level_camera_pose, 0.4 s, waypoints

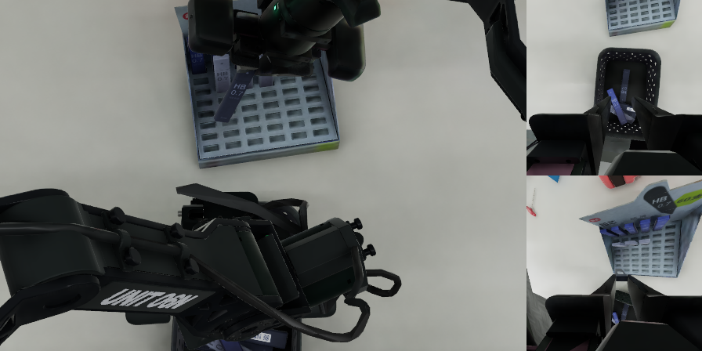R -6 676 423, -39 92 11, 92 38 7, 17. L -28 712 194, -8 93 35, 100 6 5, 29. Camera 838, 1 92 40, 100 -1 0
R498669356461592511592538507017 L493678299492593535600506505029

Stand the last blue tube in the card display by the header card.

R498673360469590531595527516000 L493682290495599513595501530030
